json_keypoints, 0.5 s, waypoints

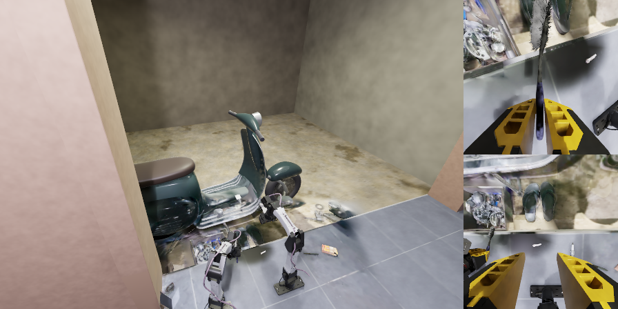R 336 -222 448, 36 0 -93, -1 -100 0, 46. L 270 23 260, 20 -41 -89, -32 -88 34, 10. Camera -652 376 1635, 83 -28 -49, -32 -95 0
{"right": {"points": [292.8, -222.0, 559.7, 336.2, -189.3, 447.7, 335.5, -255.2, 447.6]}, "left": {"points": [246.2, 71.8, 366.8, 264.9, 9.6, 264.8, 274.6, 35.8, 254.9]}}

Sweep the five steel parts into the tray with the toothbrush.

{"right": {"points": [292.8, -222.3, 559.9, 336.3, -189.2, 448.0, 335.7, -255.4, 447.8]}, "left": {"points": [208.1, -87.2, 363.7, 251.6, -135.6, 262.4, 247.7, -117.8, 254.2]}}
